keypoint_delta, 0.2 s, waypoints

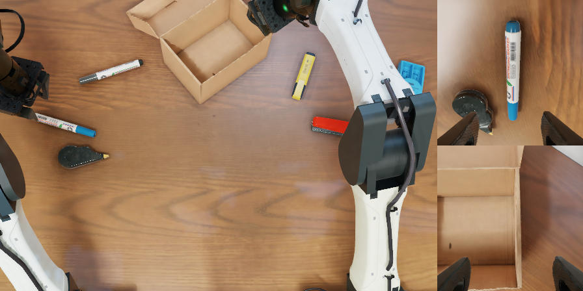R 108 756 538, -35 83 43, 78 1 63, 59. L -326 821 356, 14 99 -5, 30 1 95, 46. Camera 914, 3 95 32, 100 -3 0

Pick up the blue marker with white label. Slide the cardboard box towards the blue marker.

R499504503504500503496498499 L501508499499501496502501504
